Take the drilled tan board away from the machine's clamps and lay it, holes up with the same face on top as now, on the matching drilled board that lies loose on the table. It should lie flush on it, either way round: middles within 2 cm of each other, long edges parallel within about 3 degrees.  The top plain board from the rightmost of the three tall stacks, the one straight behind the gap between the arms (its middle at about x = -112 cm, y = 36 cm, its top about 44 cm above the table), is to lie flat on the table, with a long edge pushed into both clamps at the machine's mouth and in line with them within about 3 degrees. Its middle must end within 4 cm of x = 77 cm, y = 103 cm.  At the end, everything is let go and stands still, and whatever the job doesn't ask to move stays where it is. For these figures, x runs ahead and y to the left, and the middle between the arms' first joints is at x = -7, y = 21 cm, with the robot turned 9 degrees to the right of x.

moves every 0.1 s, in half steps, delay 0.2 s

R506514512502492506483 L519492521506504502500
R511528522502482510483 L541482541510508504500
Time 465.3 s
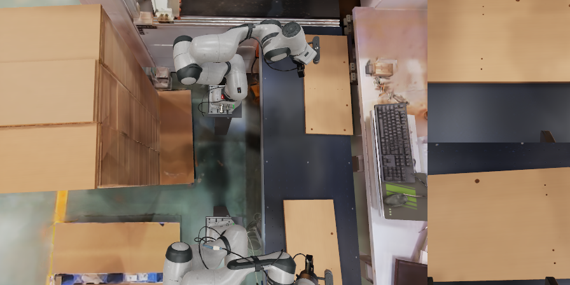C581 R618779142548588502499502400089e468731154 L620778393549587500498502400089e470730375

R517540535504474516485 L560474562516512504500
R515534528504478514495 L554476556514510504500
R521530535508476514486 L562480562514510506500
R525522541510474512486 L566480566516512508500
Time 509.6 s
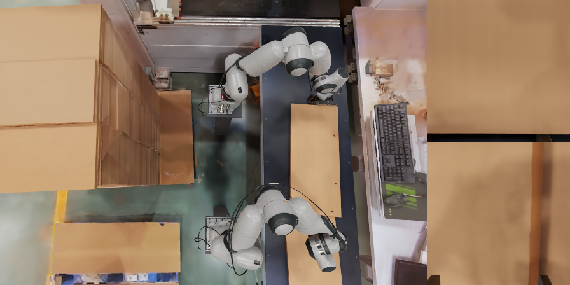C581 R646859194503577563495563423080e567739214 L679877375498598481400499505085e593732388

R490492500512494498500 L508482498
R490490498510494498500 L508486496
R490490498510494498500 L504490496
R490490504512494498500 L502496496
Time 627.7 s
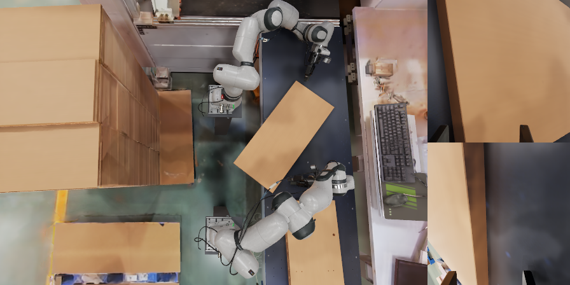C581 R625869240419558499554575462057e592762205 L658861412480558421446426460060e566767453

hold
hold
R510460484 L505458482500494502505
R521420467 L511414462500488504505
R530384447 L510378442502484506506
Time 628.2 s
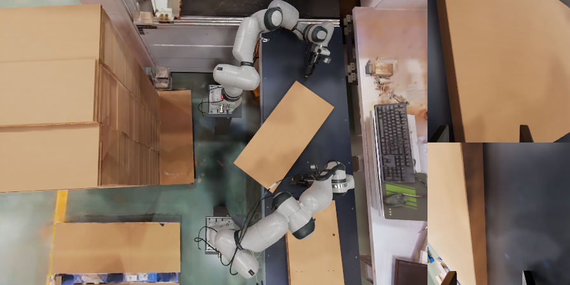C581 R625869240419558498554575462057e592762204 L658861412480558421447426459060e566766453

R534358435502504498500 L502362434504482508500
R528354423506504496500 L488364424508480512500
R519362413510506494500 L477374417510480514500e441394476
R501378398512506492500e460368439 L465388407511480518500e441396470
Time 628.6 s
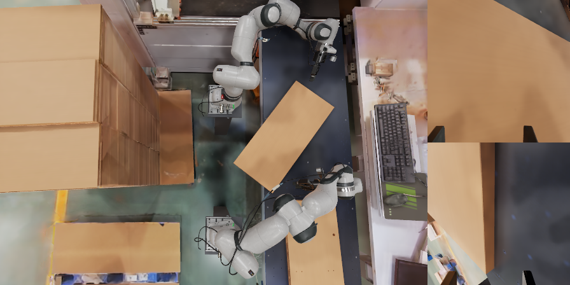C581 R631857233420559497556573461057e592756201 L662844404486557419451425456066e561758452

R485390388514508490500e448360430 L457398401511478520500
R475408393516508488500 L455422405511480520505
R471424403518508487500 L455442413511482520505
R469436413518508487500 L456456421513484520500
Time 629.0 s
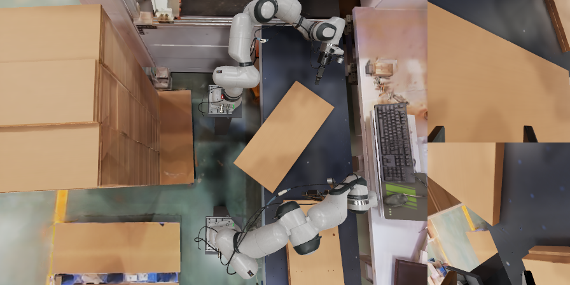C581 R637841218423563500559572463057e590743194 L659825390489560420462423448067e554745449

R466456443514506490500 L468472447510488514500
R468458445512506490500 L468476447510488514500
R470458439512504490500 L468478441512486516500
R474454427514506488500 L464474429511484518500
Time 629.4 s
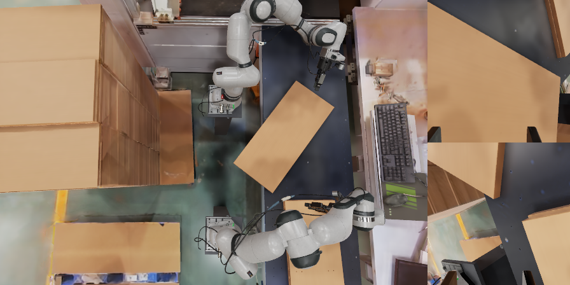C581 R637832205426567506562570465057e584731187 L653818378488563423472424441071e549734443

R476460443512506488500 L472480443510488514500
R478456441514506488500 L468484441514488514500
R476454437514506488500 L466488439516486514500
R476450429516506486500 L460486427518484517500
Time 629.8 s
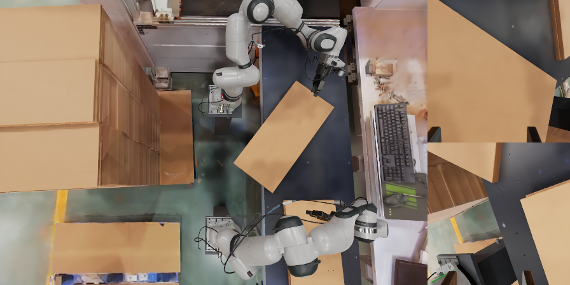C581 R636827196430570509564569466057e580725182 L648814368487566426482425436071e546727438

R478460445514504488500 L468490445514486512500
R478460443514506488500 L466496443516486512500e479460455
R478458441514504486500 L464496439516484514500e477462453
R478456433514504486500 L458494429518482515500
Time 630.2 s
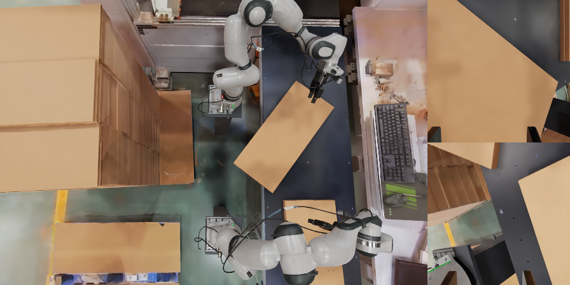C581 R636821186433573513567567468057e576720176 L643812358486571431492430429071e543720431

R478464449514504488500 L470494443512486510500
R478462447516506488500 L468498441516484508505
R478460441516506486500 L466498437516482508505
R480456433516504486500 L458496427518480511500
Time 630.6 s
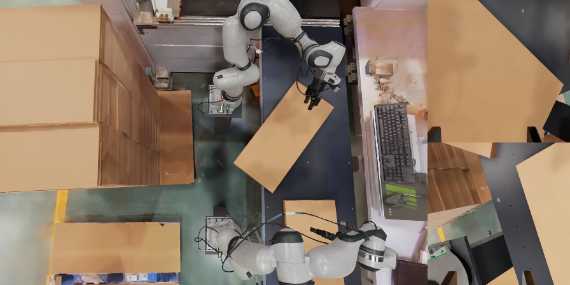C581 R637815176437576517570565469057e572716171 L636812348486577437501437423071e540715425

R480466449514504488500 L468494443514484508500
R480462447514504486500 L468494441514482506500
R478460445514504486500 L466492437514480504500
R480456435516504486500 L460490425516478502500
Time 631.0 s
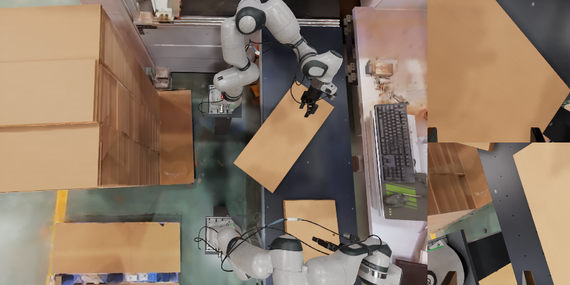C581 R637809166441578522572562470057e569713165 L630813339486582445510446417076e537712419

R479466453514504488500 L470492443512484500500
R478464449516504488500 L470490443512482498500
R478462445516502488500 L470488441514480496500
R478456437516502488500 L462484431516478496500
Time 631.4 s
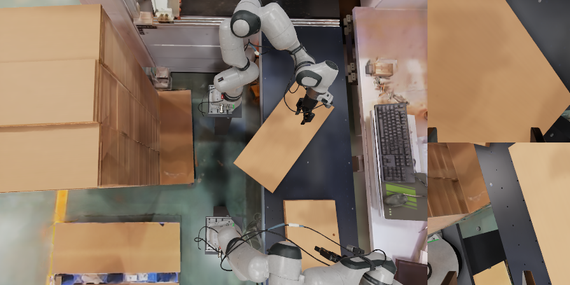C581 R637804156447581526575559471057e565710161 L624812329489587451519453414076e534709415

R477464455514502490500 L474486449512484494500
R477458451516502490500 L474484447510484492505
R482452447516502490500 L476482445510480490505
R484446435516502488500 L470478435512478488500
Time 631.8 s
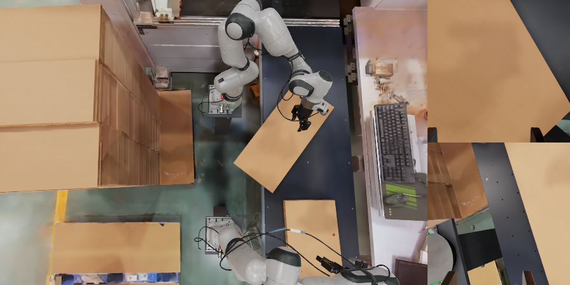C581 R637800147451582529578556472057e562709157 L619812320493590456527459413076e531708411

R485456454514502492500 L477480451508484488500
R485470476510500494500 L478478445508484488500
R486484500508498498500 L478476441506482486500
R488490512508498500500 L474474431506480484500
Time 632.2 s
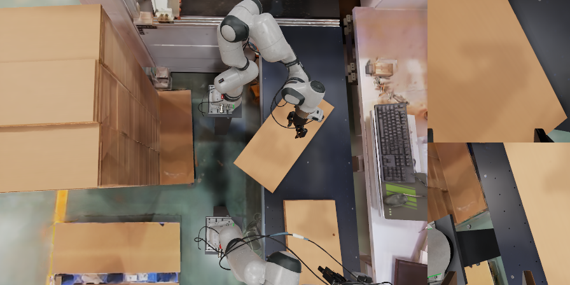C581 R637794136456583534580553473057e561708154 L613810309501592462535464413081e528707407

R488492514508498500500 L482478447504486486500
R488492512508498500500 L482480443502486486500
R490494512506498500500 L484478437502484486500
R494494510 L478476425502482484500e477490455
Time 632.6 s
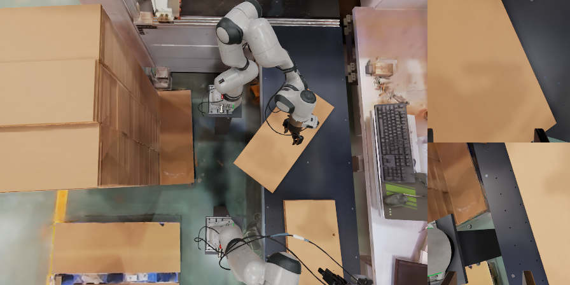C581 R636793136456583535580553474057e560708153 L608808300509593465540465415081e525706404

R496496508 L484478439502488486500e481492461
R498498508e488496490 L486482436500488488500
R498500506 L488482430500488488500
R498502504 L485480415500486488500
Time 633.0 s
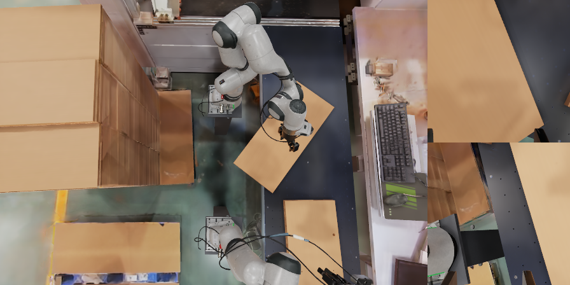C581 R635792136456582535581554476057e560708153 L603807290517593468544464418081e523705399

R496504500 L492482430500490490500
R498504498 L490488424500490492500
R500504500 L492496420500490494500
L487500410500490494500
